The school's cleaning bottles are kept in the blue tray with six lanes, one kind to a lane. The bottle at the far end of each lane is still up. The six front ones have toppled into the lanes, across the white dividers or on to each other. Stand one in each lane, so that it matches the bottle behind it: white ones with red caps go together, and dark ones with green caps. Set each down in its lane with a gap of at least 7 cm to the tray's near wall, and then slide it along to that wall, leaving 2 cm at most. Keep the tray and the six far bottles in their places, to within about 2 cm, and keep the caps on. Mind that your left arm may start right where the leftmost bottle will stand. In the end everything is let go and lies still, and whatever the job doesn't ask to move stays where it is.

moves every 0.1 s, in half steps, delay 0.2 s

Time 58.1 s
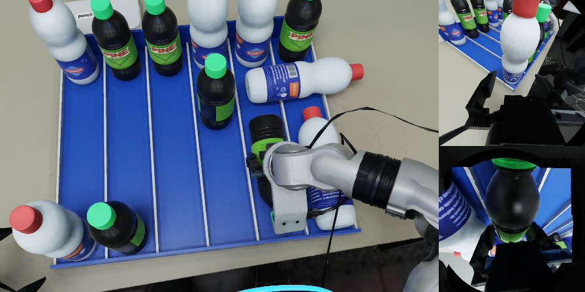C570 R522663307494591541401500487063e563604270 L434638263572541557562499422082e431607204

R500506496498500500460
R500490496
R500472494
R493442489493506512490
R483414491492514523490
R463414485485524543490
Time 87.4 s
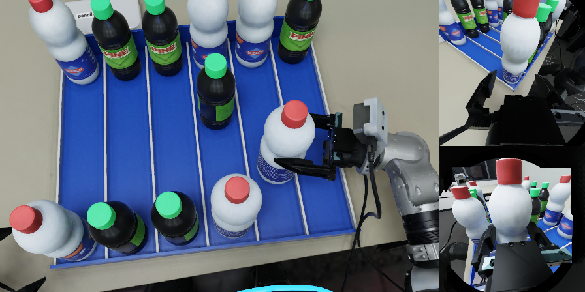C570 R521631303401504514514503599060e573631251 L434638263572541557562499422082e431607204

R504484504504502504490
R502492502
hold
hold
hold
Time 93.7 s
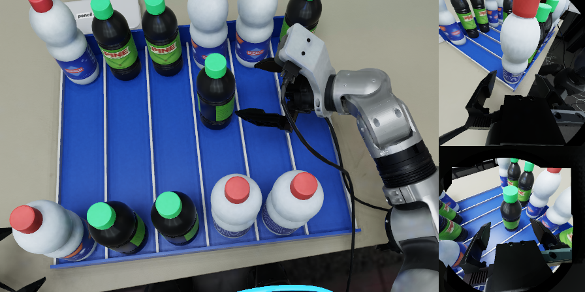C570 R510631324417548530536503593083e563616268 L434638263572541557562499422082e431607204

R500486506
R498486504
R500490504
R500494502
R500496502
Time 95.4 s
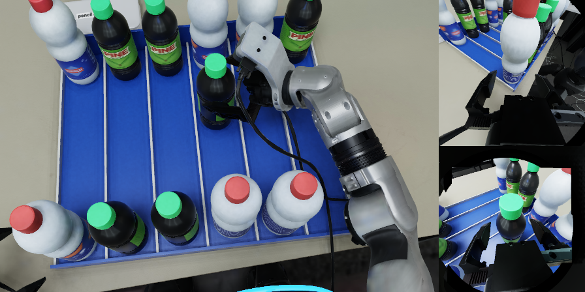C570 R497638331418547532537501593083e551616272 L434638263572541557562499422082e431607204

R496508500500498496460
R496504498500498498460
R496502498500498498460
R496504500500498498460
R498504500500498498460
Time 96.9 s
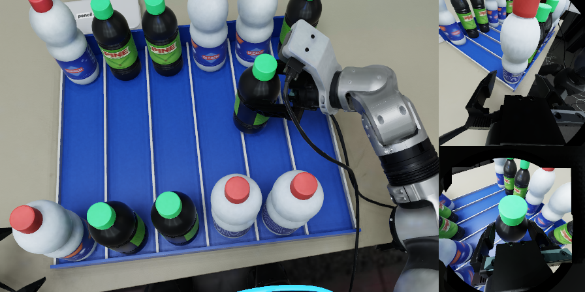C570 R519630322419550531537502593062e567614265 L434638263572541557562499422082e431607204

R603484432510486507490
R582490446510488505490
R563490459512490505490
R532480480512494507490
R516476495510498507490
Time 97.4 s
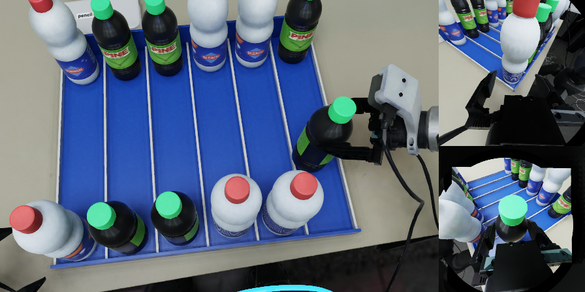C570 R540633308418551524531505595062e582614252 L434638263572541557562499422082e431607204

R502472504510498507490
R504476504508500505490
R504478504508500505490
R504478504508500505490
R502482504506500504490
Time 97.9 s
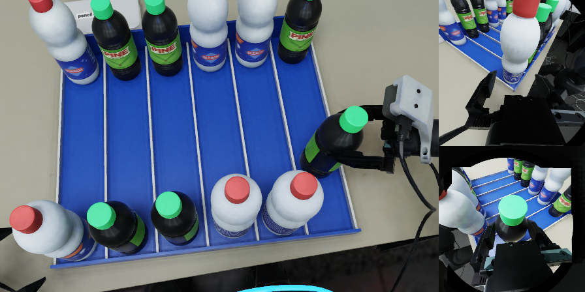C570 R542633306417550523529503596062e583614250 L434638263572541557562499422082e431607204

R502490502
R500494502
hold
hold
hold
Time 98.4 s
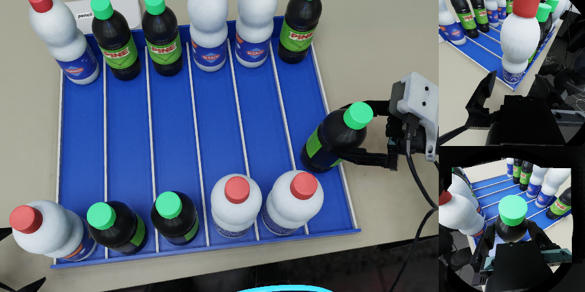C570 R542630307416548525529501596062e583614249 L434638263572541557562499422082e431607204

hold
R498516500498500494490
R496530500497500490490
R496542498497500490490
R496546498498500494490
R498538498
R498528500
R500518502
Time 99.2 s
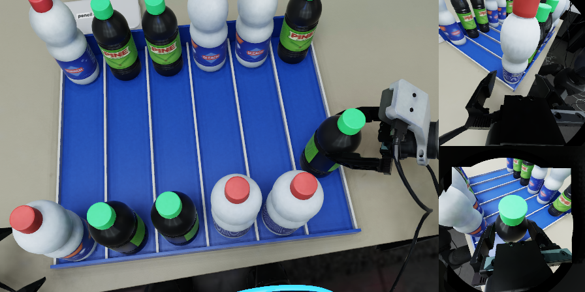C570 R542637306417551524529501596062e583615249 L434638263572541557562499422082e431607204

R500516500
R500512494
R501510486
R502508470
R503508456
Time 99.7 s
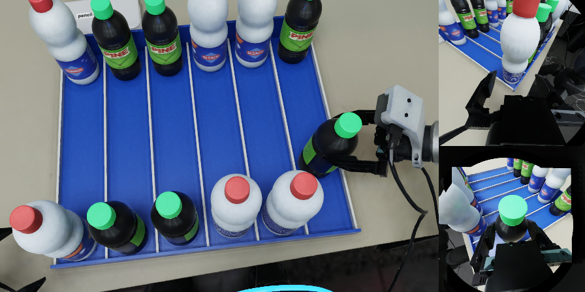C570 R542638306418551525529499596062e584615247 L434638263572541557562499422082e431607204

R504508442
R503506436
R503506432
R501506432
R501504438
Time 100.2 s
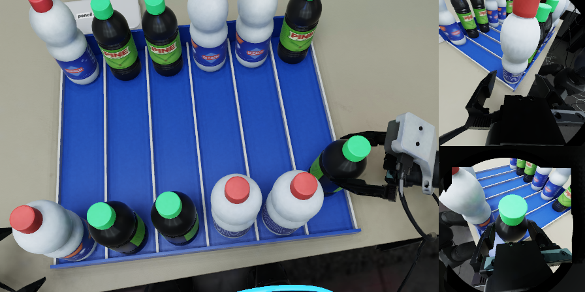C570 R544638297418551526530498595062e588612239 L434638263572541557562499422082e431607204

R502506442
R501504458
R502504470
R501504484
R501504492
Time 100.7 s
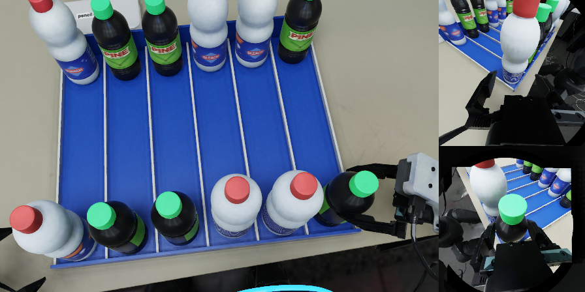C570 R545638285418551526530500595062e590607228 L434638263572541557562499422082e431607204

R500504496498500500522
R502504496498500500522
R502504496496500500518
R505512492492502497500
R519504489494502498500
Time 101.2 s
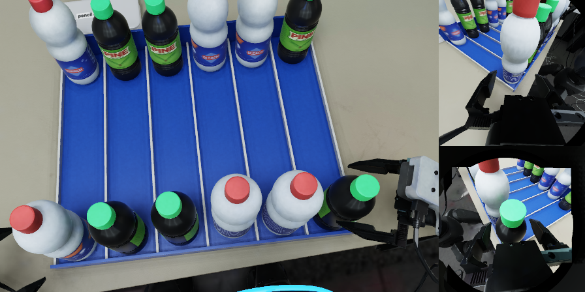C570 R545637284417550526528498596082e590607227 L434638263572541557562499422082e431607204

R531494486494502498500
R549476484
R561466485
R559466484
R553470488
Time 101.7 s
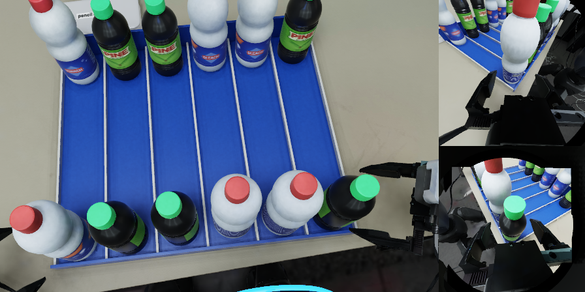C570 R551633281417551524527499596083e590607224 L434638263572541557562499422082e431607204

R535488491
R520500496496504500500
R510508497494504500500
R508510497494504500500
R506512496494504500500
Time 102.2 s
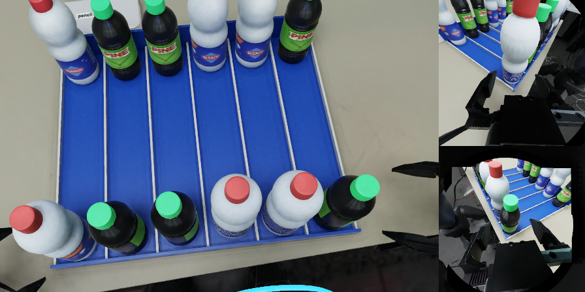C570 R557628280417551525528498596083e590606222 L434638263572541557562499422082e431607204

R506512496494504500500
R506510498494504498500
R504508498
R502504498
hold
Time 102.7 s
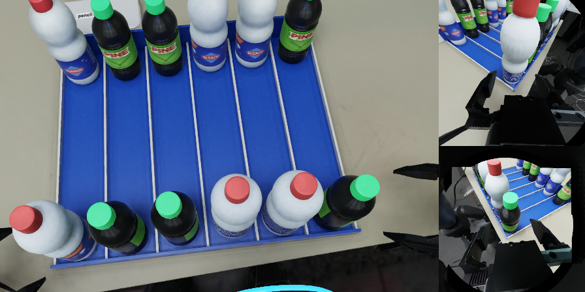C570 R557629280418551525529500596083e590606222 L434638263572541557562499422082e431607204

hold
hold
hold
hold
hold
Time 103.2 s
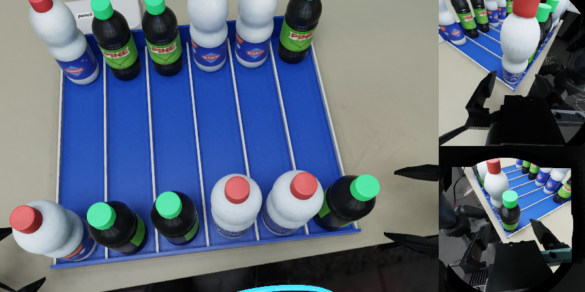C570 R558629280418552525530500596083e590606222 L434638263572541557562499422082e431607204

hold
hold
hold
hold
hold
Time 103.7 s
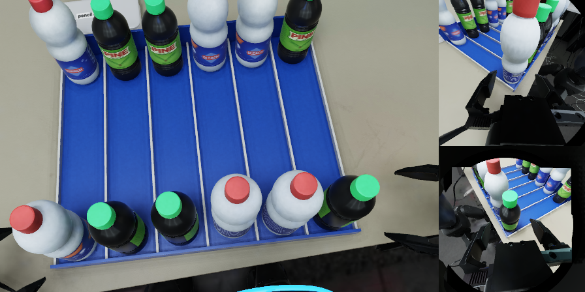C570 R558629280418552525530500595083e590606222 L434638263572541557562499422082e431607204

hold
hold
hold
hold
hold
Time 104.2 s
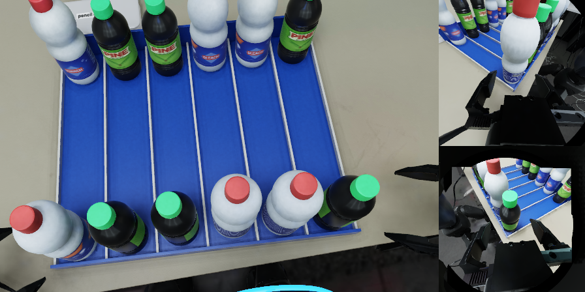C570 R558629280418552525530500595083e590606222 L434638263572541557562499422082e431607204

done
